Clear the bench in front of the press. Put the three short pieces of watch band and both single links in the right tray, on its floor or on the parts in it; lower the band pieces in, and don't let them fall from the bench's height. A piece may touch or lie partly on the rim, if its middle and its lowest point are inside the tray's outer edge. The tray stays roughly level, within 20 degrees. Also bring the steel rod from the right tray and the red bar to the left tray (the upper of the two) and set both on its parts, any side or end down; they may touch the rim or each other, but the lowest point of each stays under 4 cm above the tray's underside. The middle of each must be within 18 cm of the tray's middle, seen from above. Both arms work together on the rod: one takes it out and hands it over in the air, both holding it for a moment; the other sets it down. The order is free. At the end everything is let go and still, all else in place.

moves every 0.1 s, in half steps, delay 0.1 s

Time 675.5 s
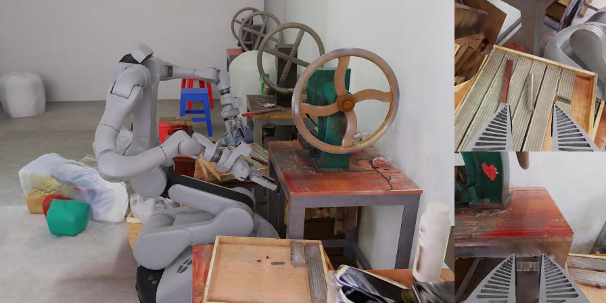C520 R543682641588548504506498400042e394652608 L514690816527591468422501438072e410589831

R481542450500508500500
R478550444498508502500
R482538462
R484536459500506500500
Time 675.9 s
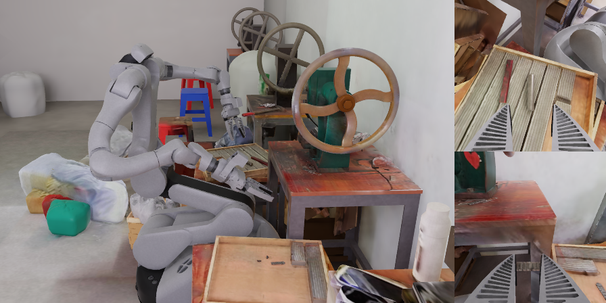C520 R539689632587549500502498400042e387650607 L514690816527591468422501438072e410589831

R483542450500508500500
R478550442500508500500
R484536459500506500500
R482538460500506502500
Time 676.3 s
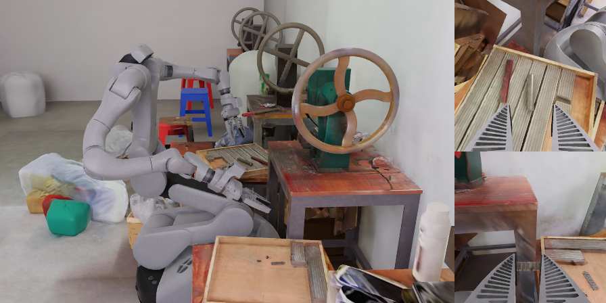C520 R536697622587548496497498400042e381648607 L514690816527591468422501438072e410589831

R483540450500508500500
R480546442500510500500
R484534459500506500500
R486534459500506500500
